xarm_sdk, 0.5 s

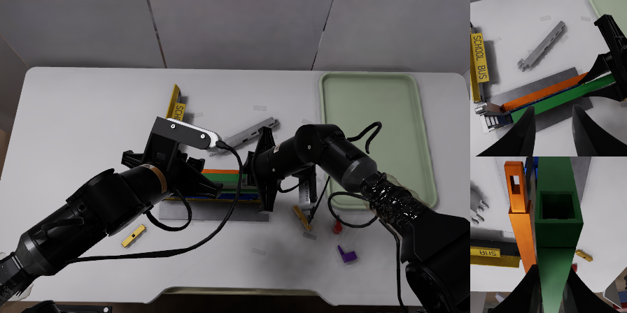R 290 -23 166, 2 49 -87, -100 0 -2, 16. L 270 74 297, 52 -32 -79, -37 -92 13, 27. Camera 32 2 929, 37 0 -93, 2 -100 1
right.set_servo_cartesian([290.0, -23.3, 165.6, -178.6, 29.5, -89.4])
right.set_gripper_position(136)
left.set_servo_cartesian([270.2, 74.0, 297.1, 170.7, -36.8, -16.6])
left.set_gripper_position(229)

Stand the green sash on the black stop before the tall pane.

right.set_servo_cartesian([288.7, -21.6, 166.3, -179.0, 29.8, -89.0])
right.set_gripper_position(0)
left.set_servo_cartesian([268.8, 75.7, 291.4, 171.8, -35.8, -17.3])
left.set_gripper_position(223)
